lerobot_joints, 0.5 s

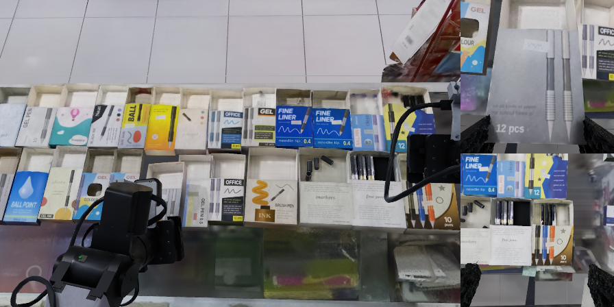R joints -6 77 72 -59 -2 -5, 316 -258 206, 44 -1 -90, -2 -100 0, 94. L joints -10 53 32 -37 -1 -15, 233 189 98, 51 -8 -86, 4 -99 12, 67. Camera -16 19 846, 47 6 -88, 3 -100 -5
{"right_j1.pos": -6.4, "right_j2.pos": 76.9, "right_j3.pos": 71.9, "right_j4.pos": -58.8, "right_j5.pos": -2.1, "right_j6.pos": -5.0, "right_grip.pos": 100, "left_j1.pos": -10.5, "left_j2.pos": 53.4, "left_j3.pos": 31.6, "left_j4.pos": -37.2, "left_j5.pos": -0.7, "left_j6.pos": -15.1, "left_grip.pos": 71}

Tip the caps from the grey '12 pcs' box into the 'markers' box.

{"right_j1.pos": -6.4, "right_j2.pos": 76.9, "right_j3.pos": 71.9, "right_j4.pos": -58.8, "right_j5.pos": -2.1, "right_j6.pos": -5.0, "right_grip.pos": 100, "left_j1.pos": -5.2, "left_j2.pos": 47.6, "left_j3.pos": 21.2, "left_j4.pos": -22.1, "left_j5.pos": -3.9, "left_j6.pos": -4.1, "left_grip.pos": 64}
